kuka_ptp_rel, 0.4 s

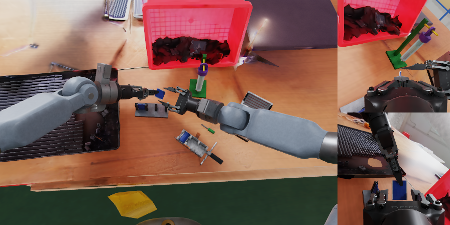R joints 23 44 -85 93 55 9 2, 596 -6 130, 54 74 -39, 83 -40 39, 49. L joints -32 -48 85 -82 -117 22 16, 605 15 140, 31 -76 -58, -57 -63 53, 3. Camera 155 0 901, 43 -3 -90, -5 -100 1

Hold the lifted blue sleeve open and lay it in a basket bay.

R: PTP_REL {A1 -0.97, A2 1.25, A3 1.05, A4 -1.27, A5 -0.07, A6 -0.37, A7 -0.07}
R: GRIP(49.9)
L: GRIP(0.0)
